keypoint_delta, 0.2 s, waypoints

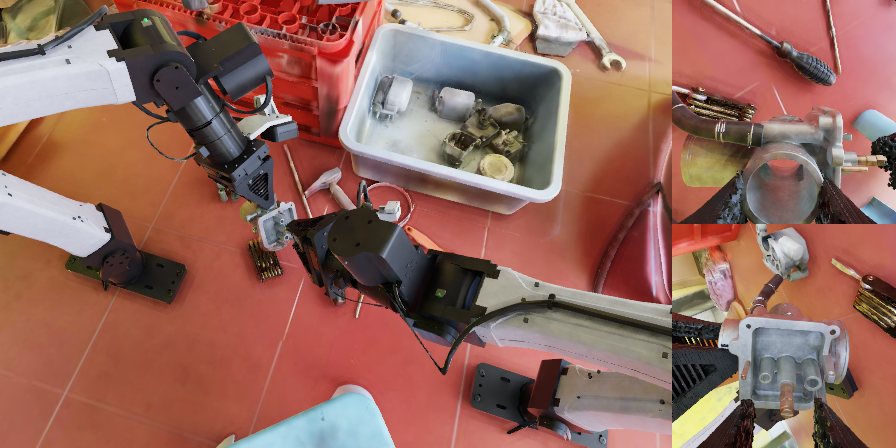R -48 549 231, -66 52 54, 21 82 -53, 30. L -106 552 290, 37 87 -33, 67 -50 -55, 33. Camera 728, 1 91 41, 100 -1 0

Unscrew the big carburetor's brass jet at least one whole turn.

R500500500506525484494475516 L500500500478516518522484482
